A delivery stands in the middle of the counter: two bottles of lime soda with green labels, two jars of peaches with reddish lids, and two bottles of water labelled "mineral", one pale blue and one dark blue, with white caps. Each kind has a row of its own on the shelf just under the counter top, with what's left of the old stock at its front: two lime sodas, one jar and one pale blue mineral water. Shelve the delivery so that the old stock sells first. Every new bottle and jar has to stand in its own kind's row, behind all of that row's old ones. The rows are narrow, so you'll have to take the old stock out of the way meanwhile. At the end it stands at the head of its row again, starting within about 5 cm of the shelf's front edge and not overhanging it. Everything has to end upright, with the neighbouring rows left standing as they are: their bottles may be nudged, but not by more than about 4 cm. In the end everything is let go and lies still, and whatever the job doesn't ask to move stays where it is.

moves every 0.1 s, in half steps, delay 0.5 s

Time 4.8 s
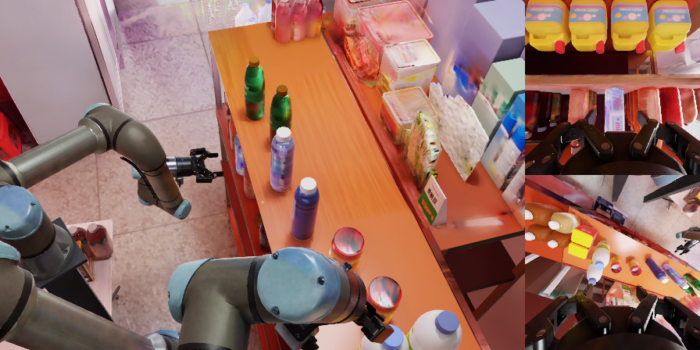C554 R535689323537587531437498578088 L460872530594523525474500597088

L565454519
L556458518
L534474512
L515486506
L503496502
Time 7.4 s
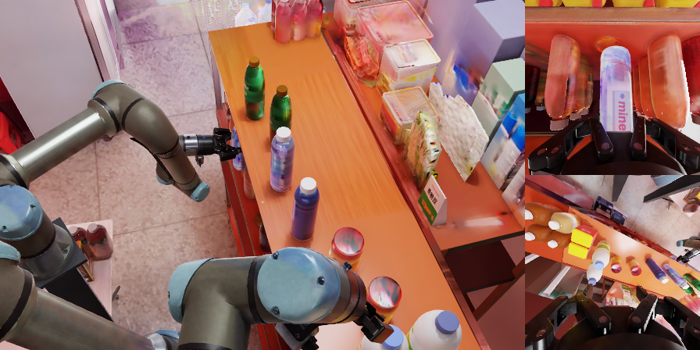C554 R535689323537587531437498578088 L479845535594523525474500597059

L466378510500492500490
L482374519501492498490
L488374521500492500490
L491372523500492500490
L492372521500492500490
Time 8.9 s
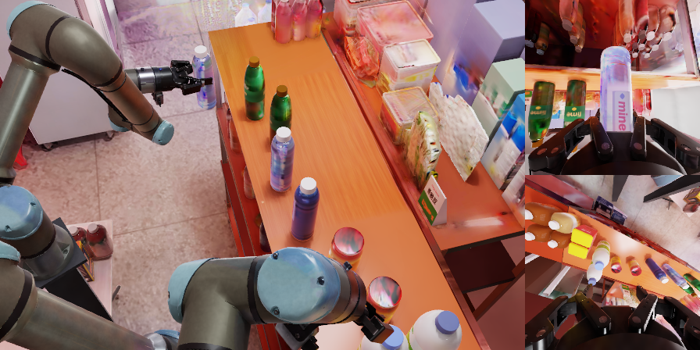C554 R535689323537587531437498578088 L455767541589523539460500592059

hold
L523484506500494500490
L545466512500490500490
L553468515500490500490
L541482512500492500490
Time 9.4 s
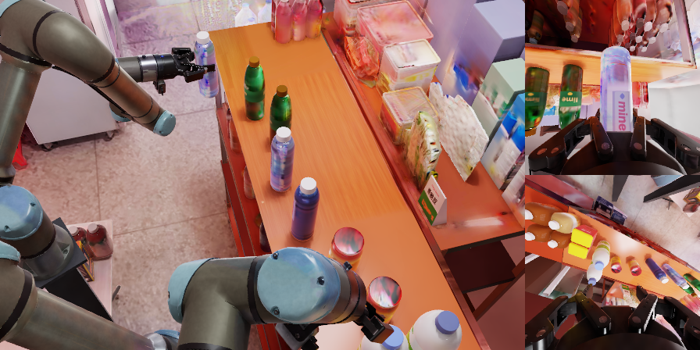C554 R535689323537587531437498578088 L458758543588523542457500590059

L532498510500494500490
L532500510498494499490
L532500513500494500490
L532502510500492500490
L527502510500494500490
L525508510498494499490
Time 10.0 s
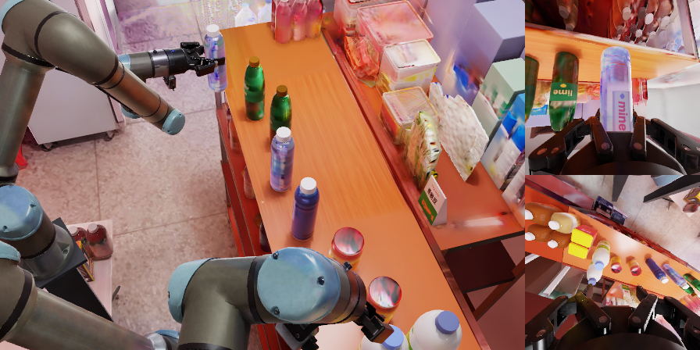C554 R535689323537587531437498578088 L466753545585523547451500587059

L521510512
L521516512500494500490
L518512513
L519512511500494500490
L516510512
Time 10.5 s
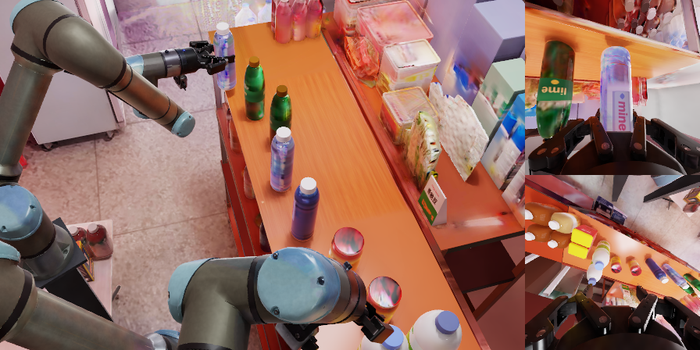C554 R535689323537587531437498578088 L472753547583523552447500585059

L516512509
L511510508500496500490
L513510506
L511508505
L508506506
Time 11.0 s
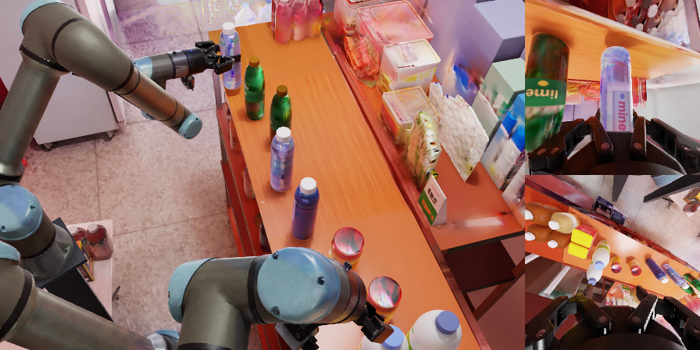C554 R535689323537587531437498578088 L476755550581522555444500583059

L507508505
L505510503499498502490
L503512502
L504510501
L503508502
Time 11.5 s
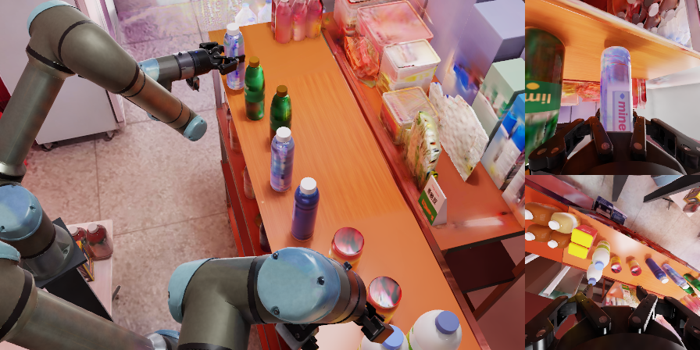C554 R535689323537587531437498578088 L479757552579522556442500582059

L503508502
L502508501
L502506501
L502506501
L503506502
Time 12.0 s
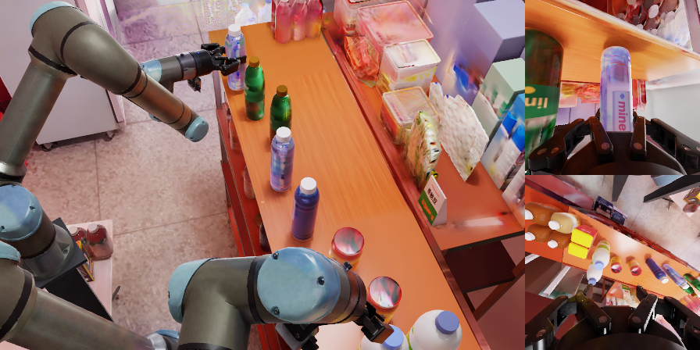C554 R535689323537587531437498578088 L480759553579523557441500581059

L503508502500498500490
L503506502
L503508500
L502506501
L502508501
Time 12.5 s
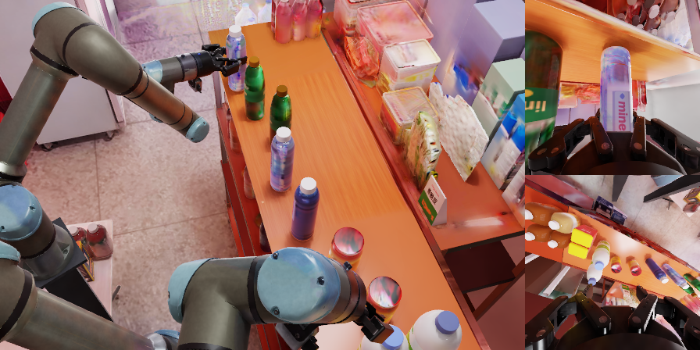C554 R535689323537587531437498578088 L480760553579523557441500581059

L503506502
L502506501
hold
hold
hold
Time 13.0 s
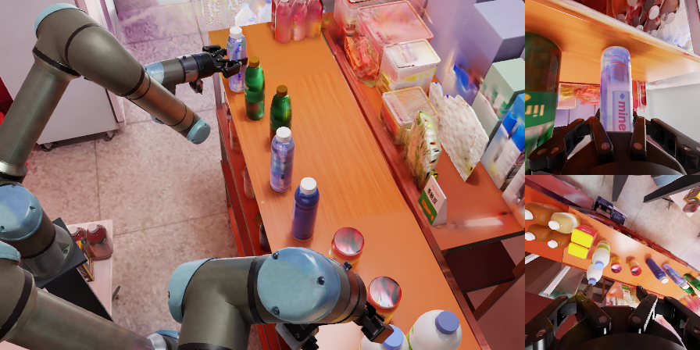C554 R535689323537587531437498578088 L481761553578523558441500581059

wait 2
L500500500500500500529
L500500500500500500529
L478482482500500500529
L457466467500500500523
L454456455500500500510
L469460458
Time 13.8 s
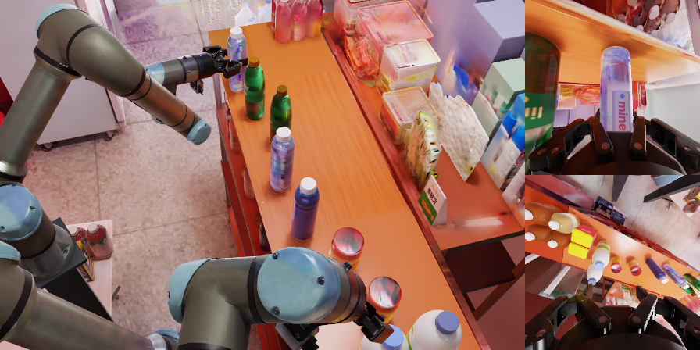C554 R535689323537587531437498578088 L481761553578523558441500581059

L479452433
L479438412
L480438407
L482446421
L491470454
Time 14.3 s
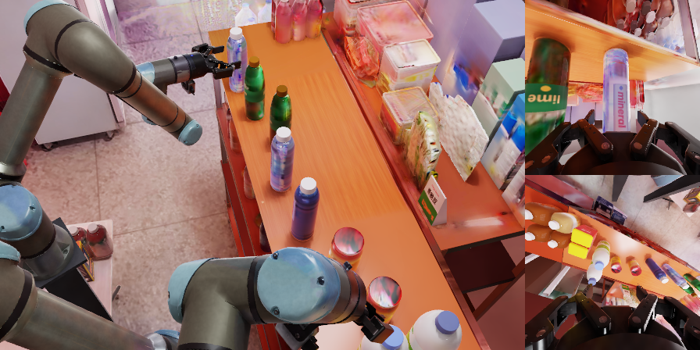C554 R535689323537587531437498578088 L475757548578523558441500580088

L497486480
hold
hold
hold
L509508487
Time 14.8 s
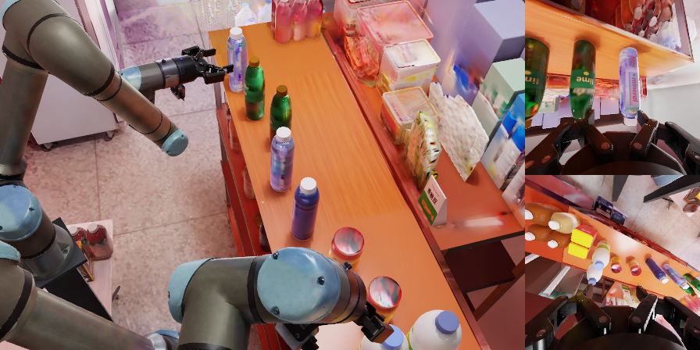C554 R535689323537587531437498578088 L471745530578523558441500581088

L534528453500506500500
L565558399500512500500
L586582348500520500500
L592596305499522502500
L582598281499526502500
L563592270500528500500
L539582275500528500500
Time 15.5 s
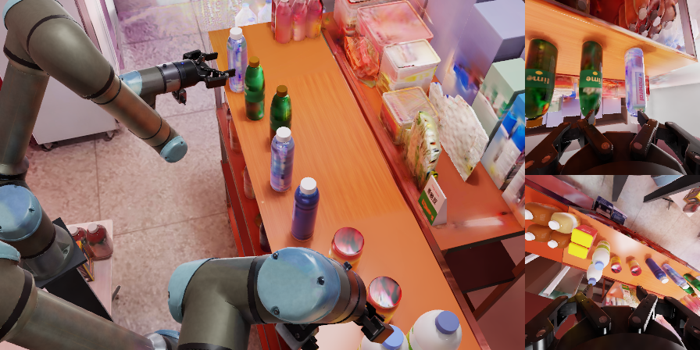C554 R535689323537587531437498578088 L474747524580523556442500582088

L517568294500526500500
L501552326500522500500
L492536369500516500500
L492520418500510500500
L496508465
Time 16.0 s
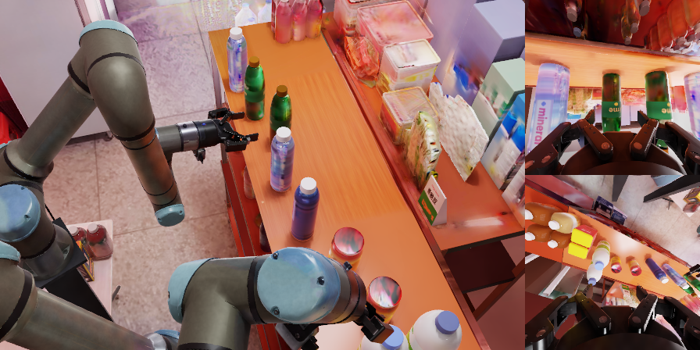C554 R535689323537587531437498578088 L492767478589523540459500591088

L499502492
hold
hold
hold
L521486508
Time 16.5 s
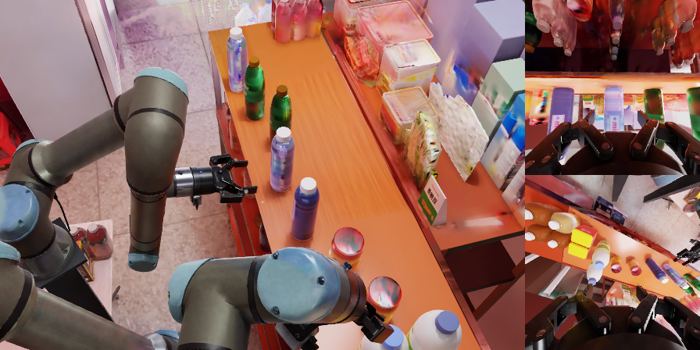C554 R535689323537587531437498578088 L493777446594522527472500596088

L544472514
L564454521
L568452521
L570448523
L570448523
L560454518
L554460517
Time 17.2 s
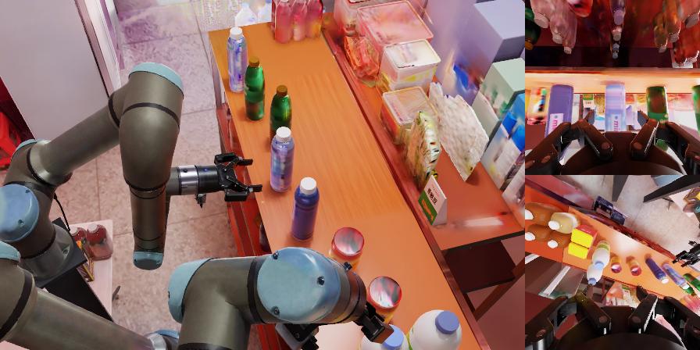C554 R535689323537587531437498578088 L497774447594523527473500596088

L530478509
L513488506
hold
hold
hold
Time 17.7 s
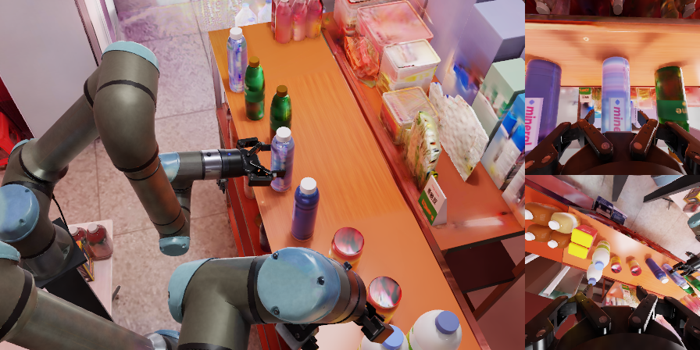C554 R535689323537587531437498578088 L512764452594523527473500596088

hold
L500498500500500500460
L500498500500500500460
L500498500500500500460
L500498500500500500460
L498476499500500500460
L498454499500500500460
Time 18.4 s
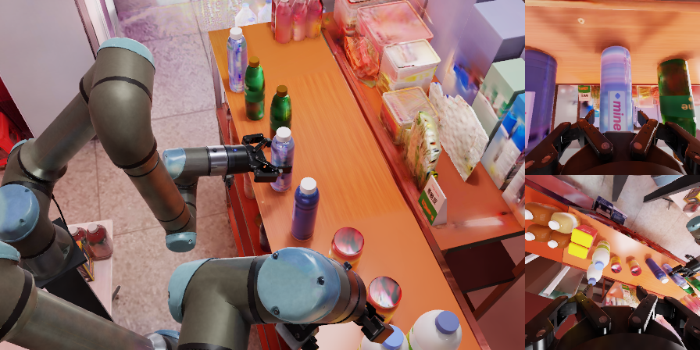C554 R535689323537587531437498578088 L515762453594523527473500596087

L483436496500502500460
L471440492
L462452488
L464464489
L477482491
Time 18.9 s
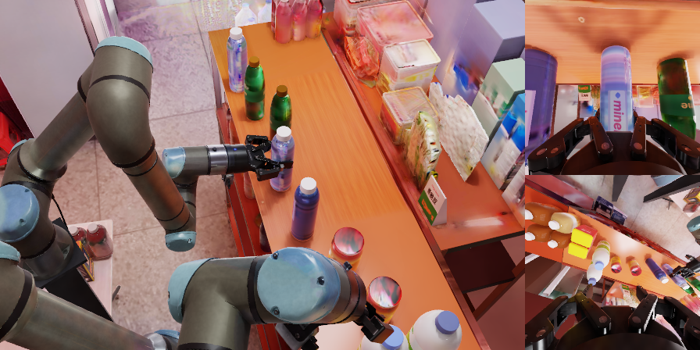C554 R535689323537587531437498578088 L515760453594523527473500596060

L491490496
hold
hold
hold
L480506515
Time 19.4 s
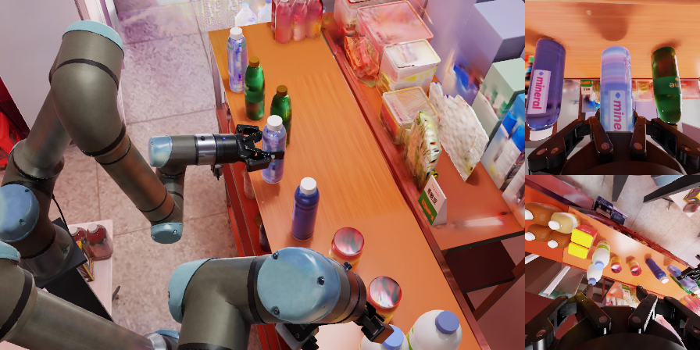C554 R535689323537587531437498578088 L508749451594523526473500596060

L425526550
L357546584
L309552592
L311540569
L362524539
L435510515
L485504504
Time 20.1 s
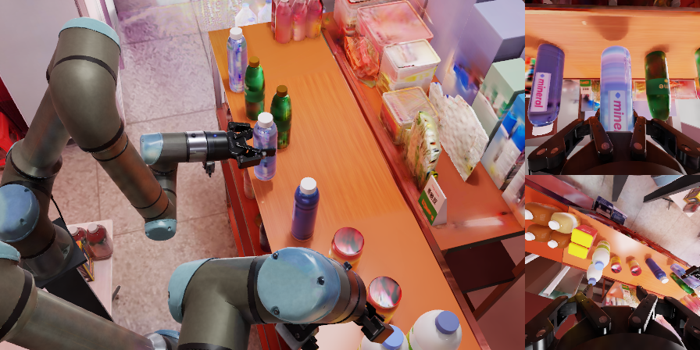C554 R535689323537587531437498578088 L500751456594523526473500596060

hold
hold
hold
hold
L502512511
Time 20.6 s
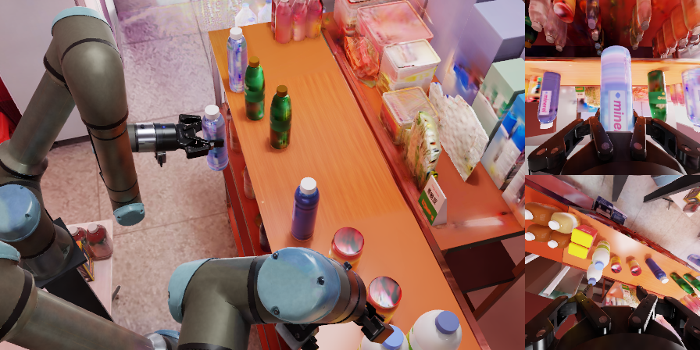C554 R535689323537587531437498578088 L469757467594523526473500596060

L509542543
L511586589500502503490
L499630632
L471664658
L438686667
L406690656
L391676629498500499490
L395644592
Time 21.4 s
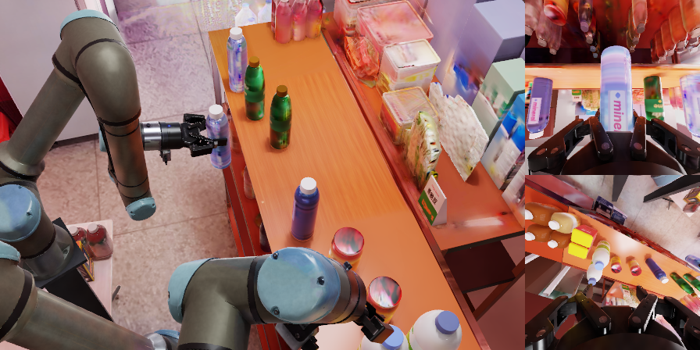C554 R535689323537587531437498578088 L471767478594523525474500597060

L426594553
L465542522
L492512504
hold
hold
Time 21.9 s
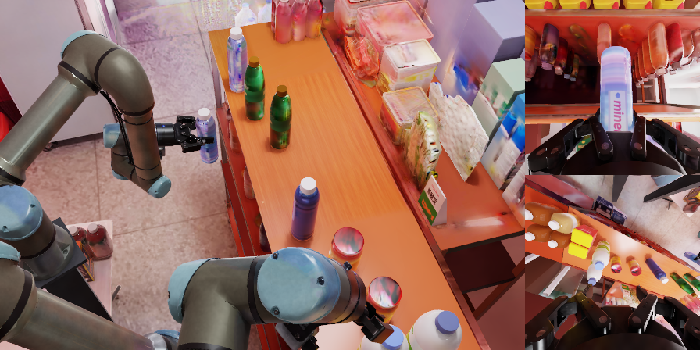C554 R535689323537587531437498578088 L454807512594523525474500597060

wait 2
L507506505
L524522517
L552546537
L577568554
L595580563
L606586565
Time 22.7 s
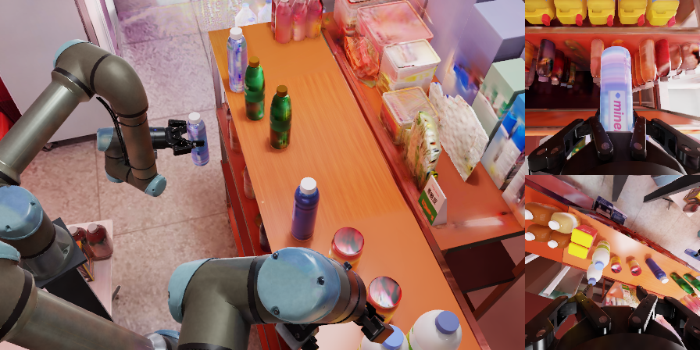C554 R535689323537587531437498578088 L447815516594523525474500597060

L614586561
L614582554
L606574544
L592560533
L570544523
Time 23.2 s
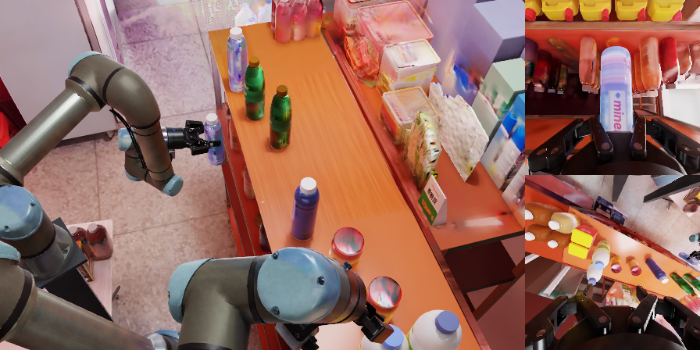C554 R535689323537587531437498578088 L462828527594523525474500597060

L545526512
L520512507
L504504501
hold
hold
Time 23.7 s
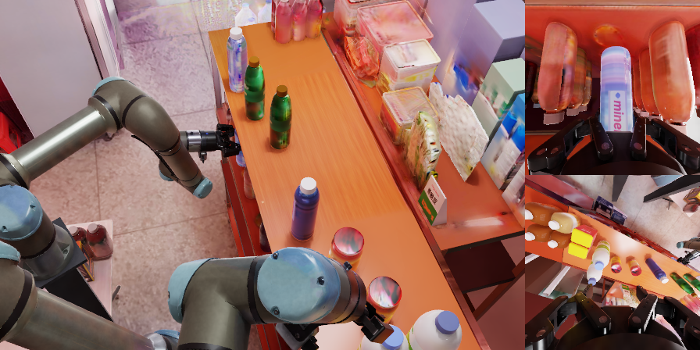C554 R535689323537587531437498578088 L486844537594523525474500597060

hold
L512504504
L523506506
L533508509
L531506508
L531508508
L521506505
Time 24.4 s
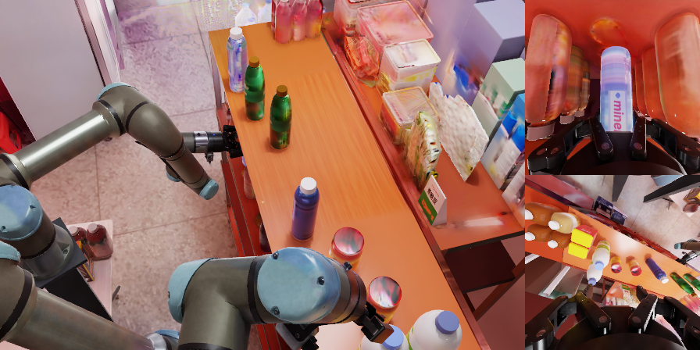C554 R535689323537587531437498578088 L490847539594523525474500597060

L523506506
L525504506
L533506509
L531508508
L530508509
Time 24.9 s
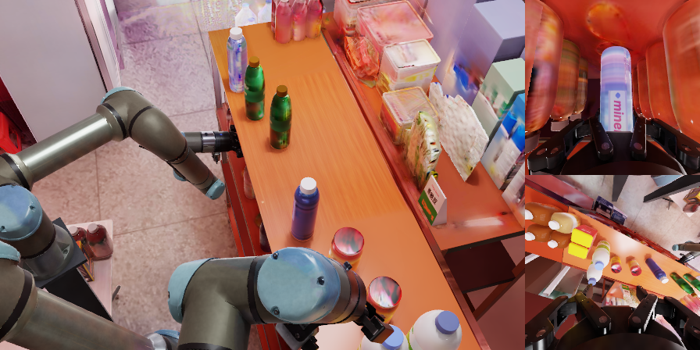C554 R535689323537587531437498578088 L496848540594523525474500597060

L531508508
L529506508
L527506507
L524506507
L524506505
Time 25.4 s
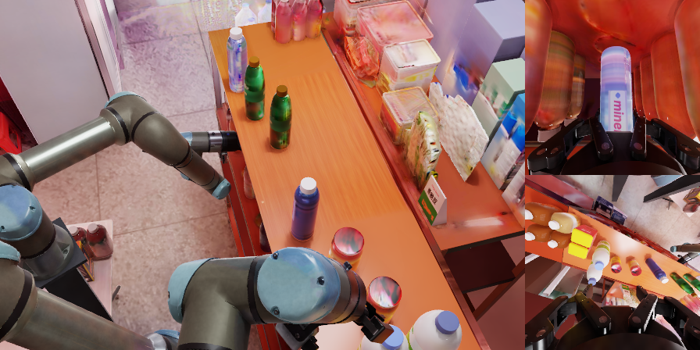C554 R535689323537587531437498578088 L502850542594523525474500597060

L521506505
L519506504
L518506506
L517504504
L514504505
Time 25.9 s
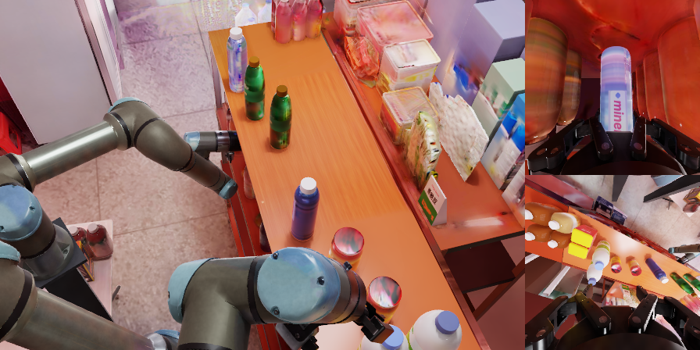C554 R535689323537587531437498578088 L508852543594523525474500597060

L512504504
L512504504
L512502504
L509502501
L507504500
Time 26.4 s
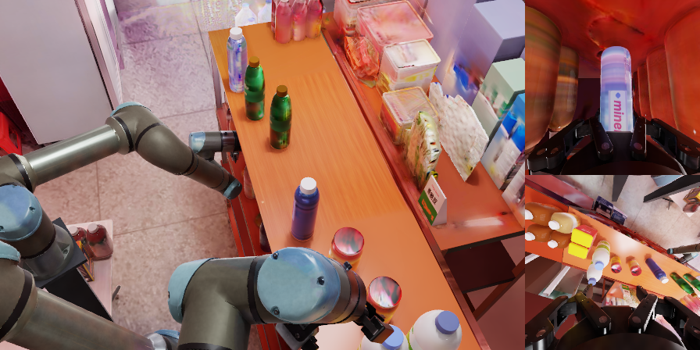C554 R535689323537587531437498578088 L513853544594523525474500597060

L504506501
L504506501
L503506502
L504504501
L503504502
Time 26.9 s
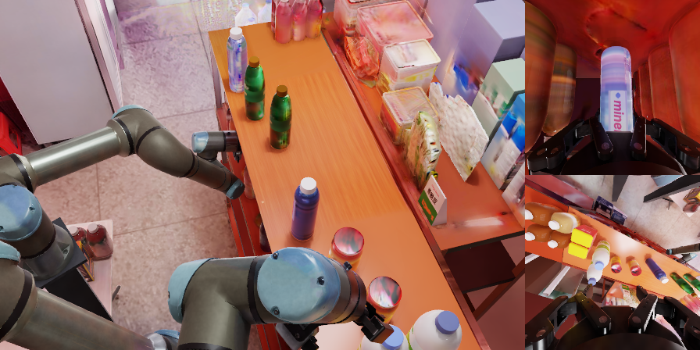C554 R535689323537587531437498578088 L515854545594523525474500597060

L503504500
L503504502
L504504501
L503504502
L503504500
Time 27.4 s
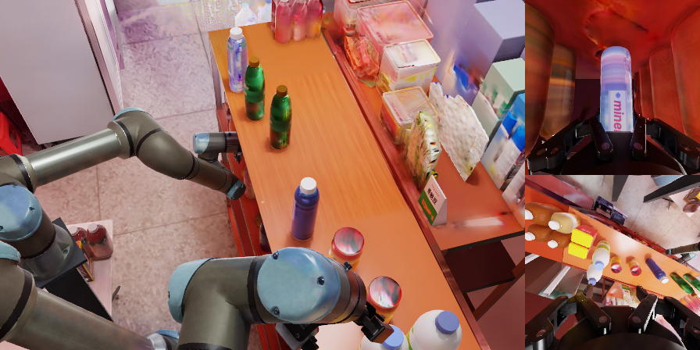C554 R535689323537587531437498578088 L516855545594523525474500597060

L502504501
L503504502
L503504502
L502504501
hold
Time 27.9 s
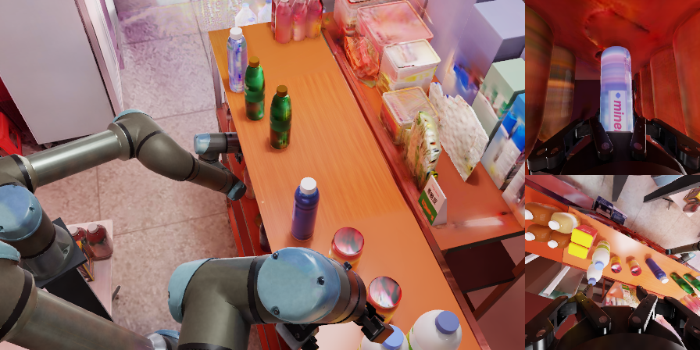C554 R535689323537587531437498578088 L516856545594523525474500597060

hold
hold
hold
L501500498501500498528
L501500498501500498528
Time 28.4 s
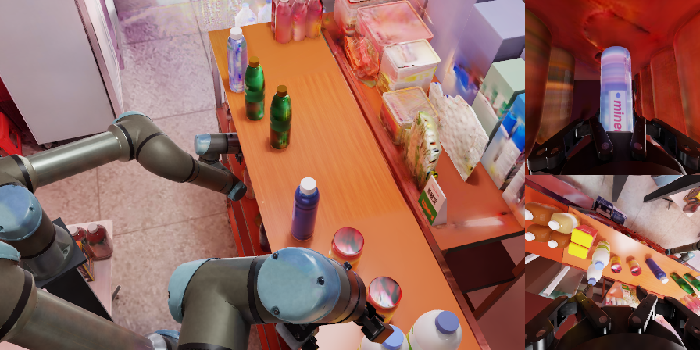C554 R535689323537587531437498578088 L517857546594523525474500597060

L471478492501500498528
L440460484500500500522
L410436478500500500510
L406426477
L403424463
L410424453
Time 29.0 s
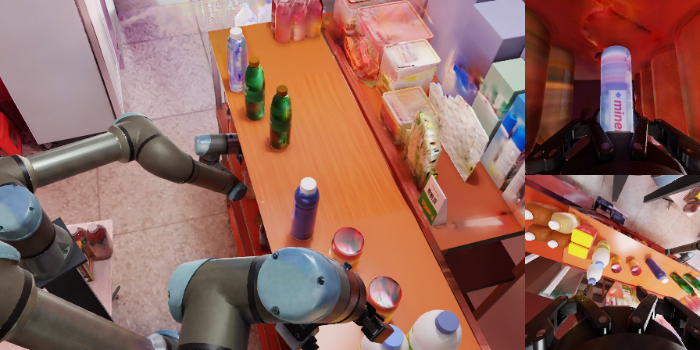C554 R535689323537587531437498578088 L516857545594523525474500597072

L413426443
L413428443
L415426440
L416426438
L432424427
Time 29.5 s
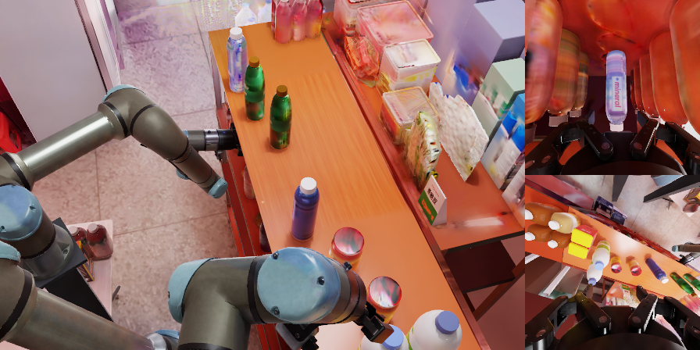C554 R535689323537587531437498578088 L497844538594523525474500597088

L445424419
L474424408
L494424402
L513426396
L517428397500502500500
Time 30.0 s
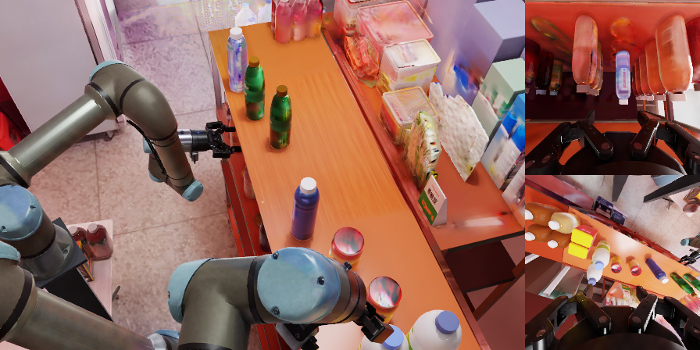C554 R535689323537587531437498578088 L477828524594523525474500597088

L521430397
L523430396
L523428396
L523430396
L523430396501502498500
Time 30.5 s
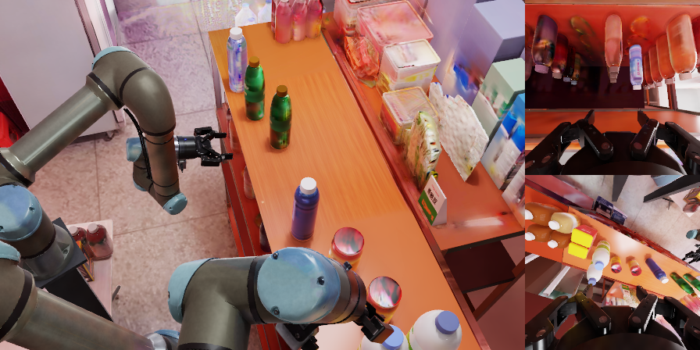C554 R535689323537587531437498578088 L473811502594523525474500597088

L523430396
L523430396
L523430396
L523430396
L521428395
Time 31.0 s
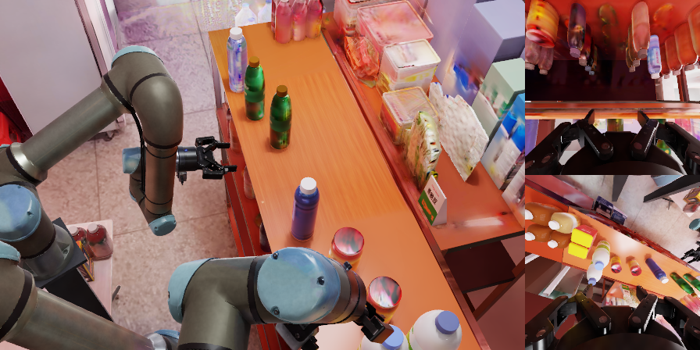C554 R535689323537587531437498578088 L478796478594523524475500597088

L517450421
L513472450
L510488473
L509486470500502500500
L509488470
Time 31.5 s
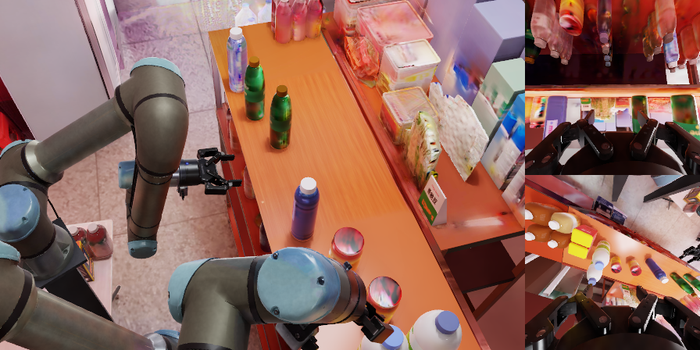C554 R535689323537587531437498578088 L483781454594523523476500597088

L509488470
L509488470
L509488474
L511498478
L513508478
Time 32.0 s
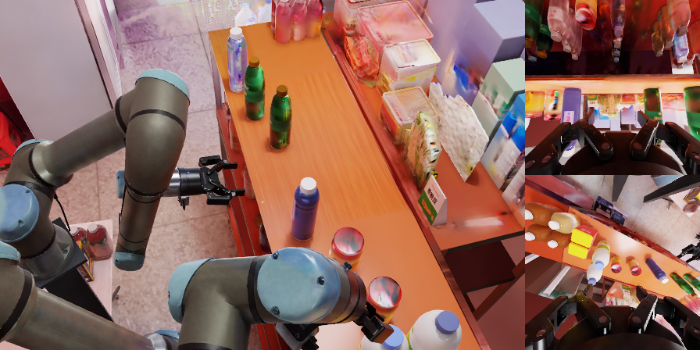C554 R535689323537587531437498578088 L485775443595523523476500597088

L516514474
L516516474498502499500
L515514476
L515516476
L513512478
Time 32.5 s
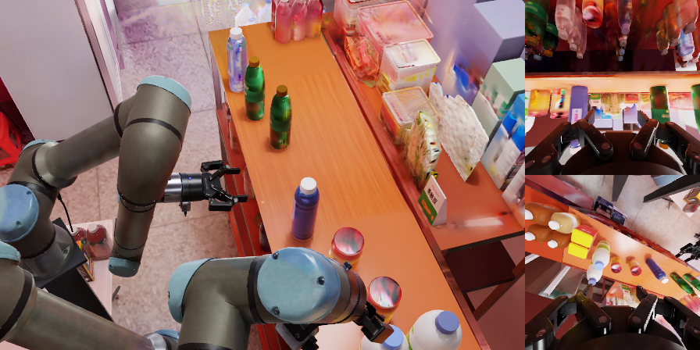C554 R535689323537587531437498578088 L487773437595523523477500597088

L516516482
L517518483501502498500
L518524481
L517522480500504500500
L517522480
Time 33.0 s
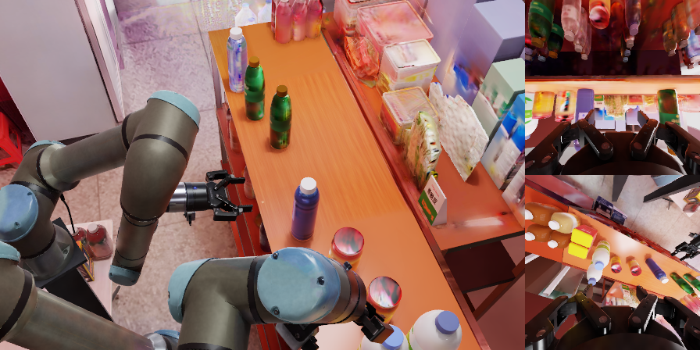C554 R535689323537587531437498578088 L491777431595523522478500597088

L517522483500504500500
L517522483
L518510481500506500500
L519498474500508500500
L520490472500510500500
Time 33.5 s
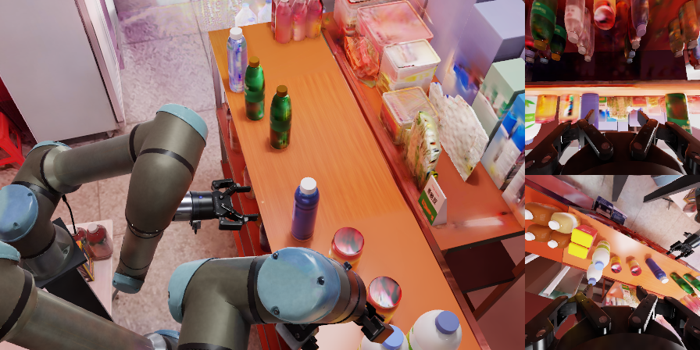C554 R535689323537587531437498578088 L494781427595523520479500598088

L517488476501508498500
L519490477500508500500
L518490478500506500500
L517492480500506500500
L513492482
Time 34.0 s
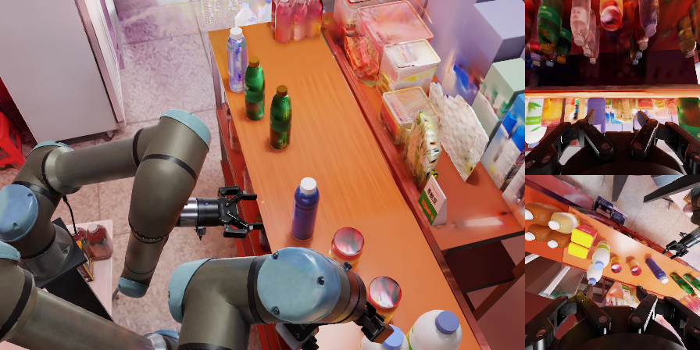C554 R535689323537587531437498578088 L498784422596523516483500599088

L510494485501506498500
L518476471500510497500
L527460458498518499500
L522464466500512500500
L510482485500506500500
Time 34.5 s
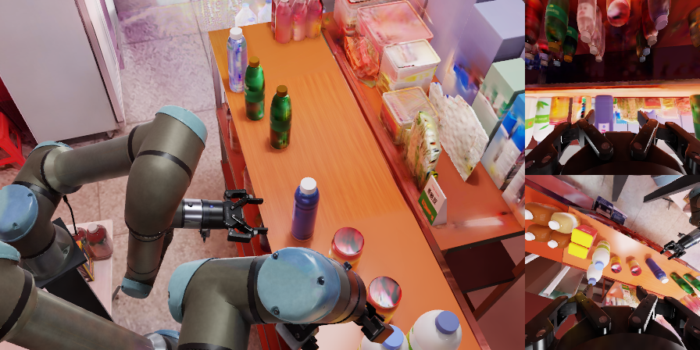C554 R535689323537587531437498578088 L502782417597523511488500599088

hold
hold
hold
L525484503
L547470504
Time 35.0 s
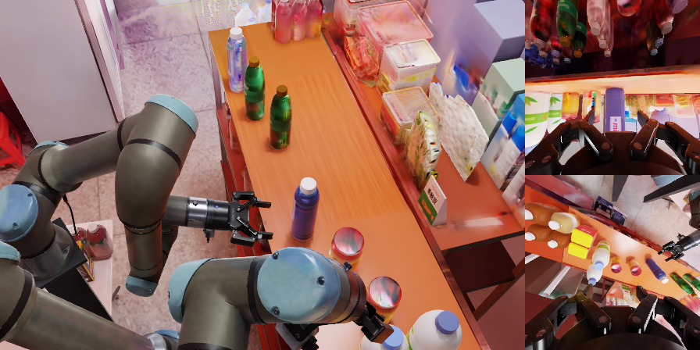C554 R535689323537587531437498578088 L506777411597523503497500600088

L568454504
L572452502
L574450503
L574452503
L565458505
L558462502
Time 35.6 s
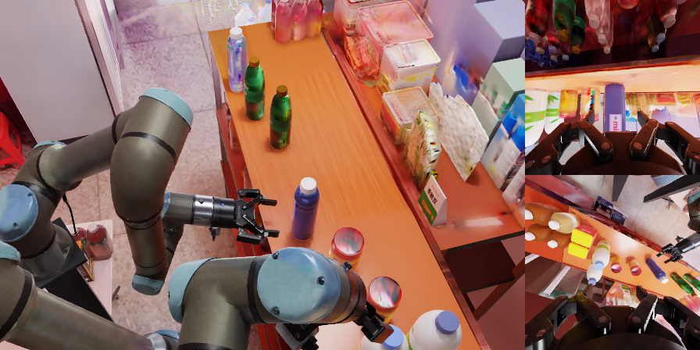C554 R535689323537587531437498578088 L511774411597523503497500600088

L532478500
L514488500
hold
hold
hold
